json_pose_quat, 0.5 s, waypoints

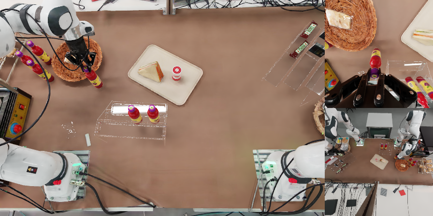R 447 -111 203, -35 1 -94, -2 -100 0, 29. Camera -34 -499 1008, 33 3 -94, 0 -100 -3
{"arm": {"position": [0.447, -0.111, 0.203], "rotation": [0.002, -0.984, 0.007, 0.175], "gripper": 0.029}}

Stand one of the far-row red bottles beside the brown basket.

{"arm": {"position": [0.456, -0.101, 0.184], "rotation": [0.003, -0.984, 0.007, 0.176], "gripper": 0.000}}
